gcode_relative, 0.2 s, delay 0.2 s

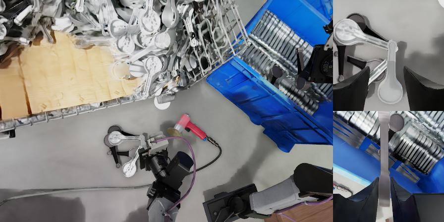R 384 -463 374, 42 -33 -84, -30 -93 21, 16. L 295 45 108, 77 13 -62, 7 -99 -13, 51. Camera 315 114 873, 12 -23 -97, -28 -94 19

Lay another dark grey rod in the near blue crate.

T1 G91 G1 X19.4 Y-4.8 Z-22.4 A0.8 B-1.8 C-5.1 S0.0
T2 G91 G1 X0.0 Y0.0 Z0.0 A0.0 B0.0 C0.0 S50.9
